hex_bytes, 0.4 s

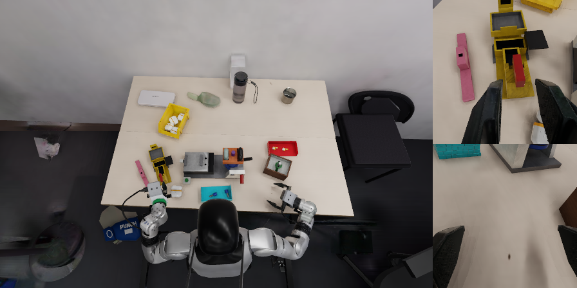R 246 1020 212, -80 37 47, 44 -17 88, 82. L -268 946 237, -20 49 85, 97 2 23, 28. Camera 1058, -1 91 41, 100 2 0

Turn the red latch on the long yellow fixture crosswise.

8008008008008008000007948228678B97FD74AA94
